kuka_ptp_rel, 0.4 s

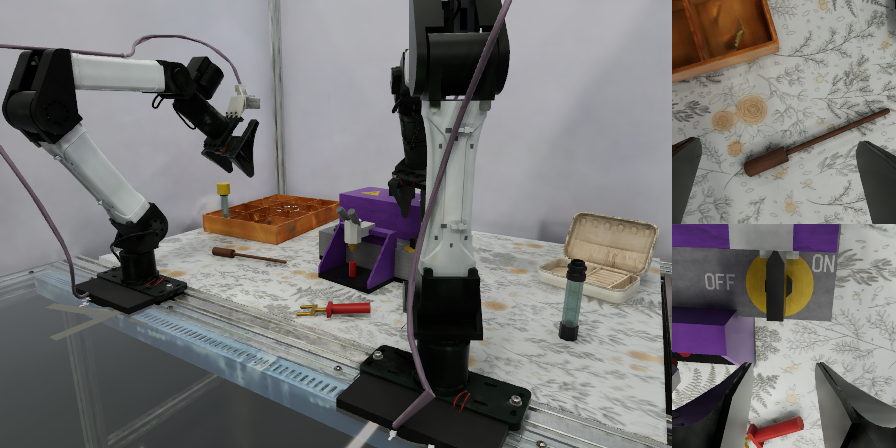R joints 31 89 74 -53 10 36, 293 -139 153, 44 5 -90, -10 -99 -10, 38. L joints 2 55 54 -43 15 11, 266 287 209, 72 -20 -66, -25 -97 2, 92. Camera -482 -471 350, 81 53 -26, 55 -84 -1

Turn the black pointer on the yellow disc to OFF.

R: PTP_REL {A1 1.21, A2 4.00, A3 0.48, A4 0.34, A5 1.73, A6 0.69}
R: GRIP(36.9)
L: PTP_REL {A1 0.20, A2 -0.14, A3 -0.15, A4 0.02, A5 0.16, A6 0.00}
